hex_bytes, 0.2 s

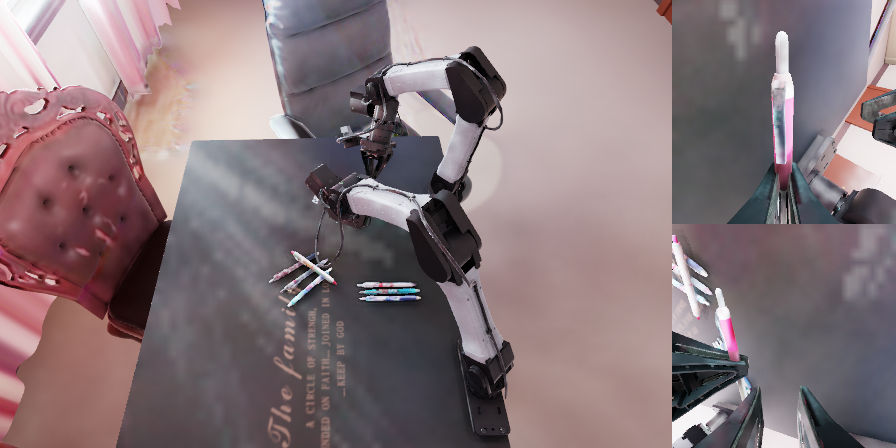R 96 832 742, -18 80 -57, 44 59 68, 25. L 79 858 661, 38 70 60, 31 -71 63, 8. Camera 948, 0 82 57, 100 0 0

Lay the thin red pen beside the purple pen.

8008007F77FF7FA80BBCF73D7407598DB84B76DF96
